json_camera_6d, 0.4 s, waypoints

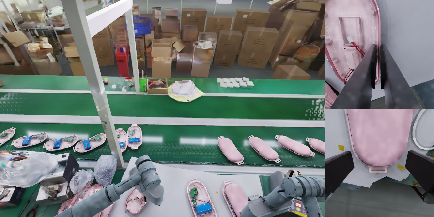R 365 454 636, 0 76 65, 97 -15 18, 88. L -68 413 708, -1 77 64, 80 39 -45, 5. Base. Camera 808, 0 -76 -64
{"right": {"position": [0.365, 0.454, 0.636], "rotation": [-0.228, -0.630, 0.743, 0.974, -0.145, 0.175], "gripper": 0.088}, "left": {"position": [-0.068, 0.413, 0.708], "rotation": [0.599, -0.508, 0.619, 0.801, 0.391, -0.454], "gripper": 0.005}, "base": [0.000, 0.000, 0.000]}

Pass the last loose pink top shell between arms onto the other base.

{"right": {"position": [0.365, 0.434, 0.619], "rotation": [-0.231, -0.627, 0.744, 0.973, -0.147, 0.177], "gripper": 0.088}, "left": {"position": [-0.065, 0.382, 0.682], "rotation": [0.594, -0.517, 0.616, 0.804, 0.374, -0.462], "gripper": 0.000}, "base": [0.000, 0.000, 0.000]}
